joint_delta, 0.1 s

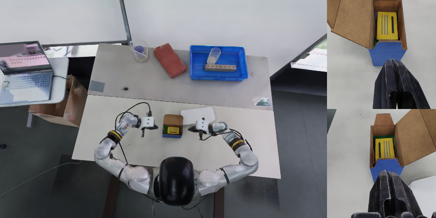R joints -71 -83 87 -5 64 -11 51, 255 -94 136, 4 82 -58, 100 -6 -1, 0. L joints -63 74 -68 -1 -53 3 -59, 261 84 126, -3 -79 -61, -100 3 2, 0. Camera 43 50 1084, 32 0 -95, 3 -100 1

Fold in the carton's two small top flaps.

L497501506501489492494500
